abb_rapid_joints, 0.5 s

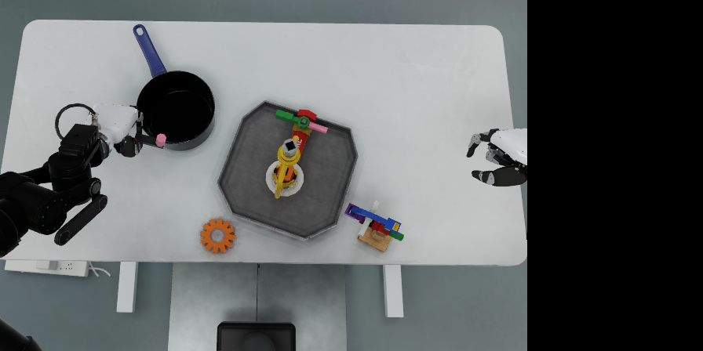R joints 34 -66 60 67 -89 42 21, 421 -392 152, -12 69 -71, 98 18 1, 27, tips -54 114 196, -55 177 187, -64 128 153, -84 130 144, -104 131 134. L joints -109 37 48 -89 42 4 18, 477 250 96, -3 -41 -91, 100 2 -5, 15, tips 38 131 190, 45 177 196, 56 131 159, 76 135 150, 96 137 141. Camera 181 -6 993, 24 0 -97, 2 -100 0
T_ROB_R: MoveAbsJ [33.6,-65.9,59.5,67.0,-89.1,42.0,21.4], vmax, fine, tool0;
T_ROB_R: g_MoveTo 26.9;
T_ROB_R: Set_thumb [-53.8,113.8,196.4];
T_ROB_R: Set_index [-55.5,177.2,187.0];
T_ROB_R: Set_middle [-63.6,128.3,152.7];
T_ROB_R: Set_ring [-84.0,130.5,144.2];
T_ROB_R: Set_little [-103.6,130.9,133.8];
T_ROB_L: MoveAbsJ [-108.6,37.4,48.0,-89.3,41.5,3.8,18.4], vmax, fine, tool0;
T_ROB_L: g_MoveTo 15.3;
T_ROB_L: Set_thumb [38.1,130.7,190.4];
T_ROB_L: Set_index [45.0,177.3,195.6];
T_ROB_L: Set_middle [55.7,130.6,159.1];
T_ROB_L: Set_ring [75.7,134.5,150.2];
T_ROB_L: Set_little [95.6,137.5,140.9];

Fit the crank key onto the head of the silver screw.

T_ROB_R: g_MoveTo 31.2;
T_ROB_R: Set_thumb [-53.8,114.1,196.4];
T_ROB_R: Set_index [-55.5,177.1,187.0];
T_ROB_L: MoveAbsJ [-118.0,34.6,41.5,-86.7,43.4,-11.0,2.4], vmax, fine, tool0;
T_ROB_L: g_MoveTo 0.0;
T_ROB_L: Set_index [45.0,177.2,195.6];
